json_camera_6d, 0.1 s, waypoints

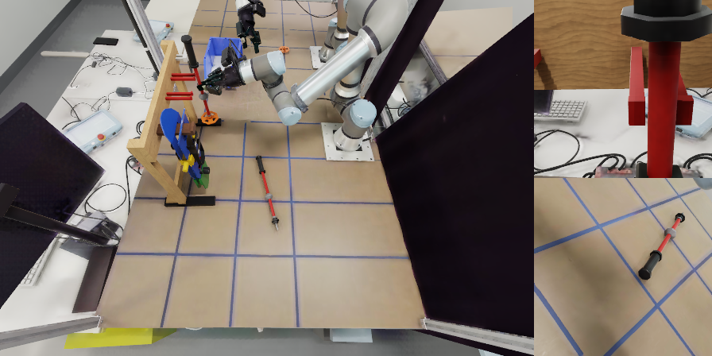R -74 -608 1009, 16 98 15, -57 22 -80, 87. L -252 -350 806, -96 17 23, -4 -87 48, 13. Camera 914, 3 -47 -88
{"right": {"position": [-0.074, -0.608, 1.009], "rotation": [0.809, -0.039, -0.586, -0.566, 0.216, -0.795], "gripper": 0.087}, "left": {"position": [-0.252, -0.350, 0.806], "rotation": [-0.283, -0.454, -0.845, -0.039, -0.875, 0.483], "gripper": 0.013}}

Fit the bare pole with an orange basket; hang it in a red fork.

{"right": {"position": [-0.074, -0.608, 1.009], "rotation": [0.814, -0.036, -0.579, -0.560, 0.216, -0.800], "gripper": 0.088}, "left": {"position": [-0.265, -0.345, 0.816], "rotation": [-0.279, -0.454, -0.846, -0.038, -0.875, 0.482], "gripper": 0.000}}
